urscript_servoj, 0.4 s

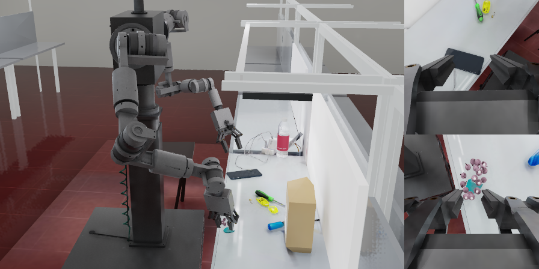R joints 88 -47 -104 -83 76 54 -63, 412 -424 44, 15 43 -89, 95 -30 1, 35. L joints 83 94 -51 -103 -1 70 -6, 450 116 131, 35 -44 -83, -81 -59 -3, 65. Torso joints 42. Base. Camera 399 -1885 936, -5 94 -34, 100 5 0
servoj([1.5292, -0.8175, -1.8221, -1.4522, 1.3345, 0.9447, -1.1070]) # right
rq_move(135) # right
servoj([1.4450, 1.6456, -0.8816, -1.8012, -0.0187, 1.2284, -0.0987]) # left
rq_move(32) # left
set_torso([0.042])
set_base([0.000, 0.000, 0.0000])

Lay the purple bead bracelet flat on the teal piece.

servoj([1.5412, -0.8434, -1.8400, -1.3982, 1.3292, 0.9245, -1.1453]) # right
rq_move(153) # right
rq_move(25) # left
set_base([0.000, 0.000, 0.0002])
